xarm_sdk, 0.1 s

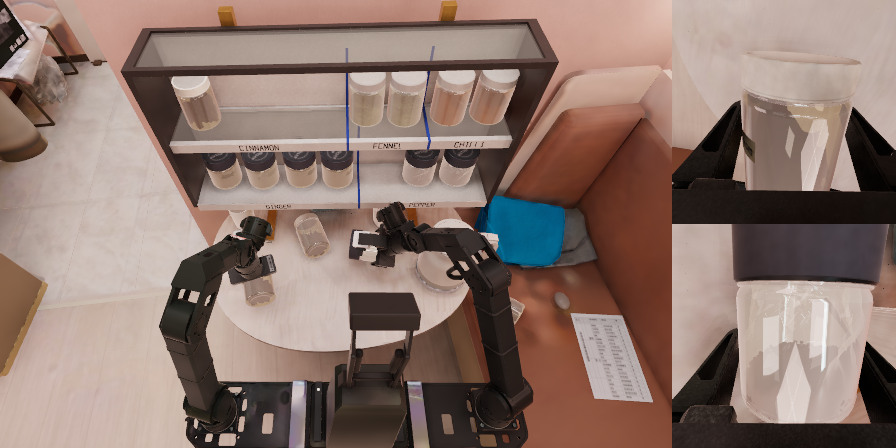R 409 -76 345, 42 33 -84, 91 -15 39, 85. L 306 251 383, 26 6 -96, 29 -96 2, 79. Camera -173 23 1320, 57 1 -82, -1 -100 -3
right.set_servo_cartesian([409.3, -76.3, 344.5, 155.1, -21.6, 90.1])
right.set_gripper_position(723)
left.set_servo_cartesian([305.7, 250.7, 382.9, 178.7, -15.6, 16.9])
left.set_gripper_position(676)

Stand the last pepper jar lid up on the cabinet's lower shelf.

right.set_servo_cartesian([412.3, -77.2, 349.4, 153.9, -22.2, 90.5])
right.set_gripper_position(370)
left.set_servo_cartesian([305.9, 250.6, 383.0, 178.7, -15.5, 16.9])
left.set_gripper_position(332)
